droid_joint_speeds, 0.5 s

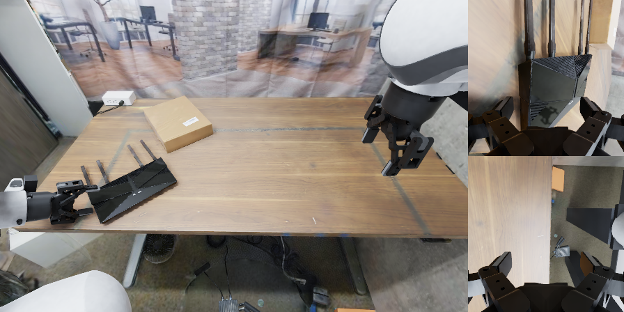R joints -1 -41 0 -154 -1 112 44, 323 -261 306, -2 -1 -100, -100 0 2, 85. L joints 30 27 21 -135 -72 111 26, 384 468 45, 51 -64 -58, 36 -45 82, 85. Camera 16 18 628, 69 2 -72, 1 -100 -2

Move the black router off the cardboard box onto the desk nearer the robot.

[0.00, 0.00, 0.00, 0.00, 0.00, 0.00, 0.00, 0.00, 0.05, -0.23, 0.13, -0.03, 0.25, -0.11, -0.17, 0.00]
